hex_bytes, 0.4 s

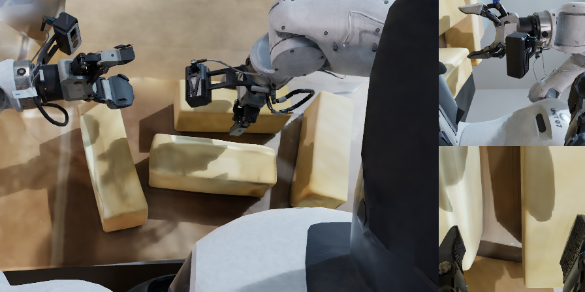R 170 719 398, -17 99 -1, -5 0 100, 93. L -20 623 397, 97 -1 26, -1 -100 0, 103. Camera 847, 18 90 40, 98 -20 0

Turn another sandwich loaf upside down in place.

8B460C8327E680A88A37A75580870B80080080024F
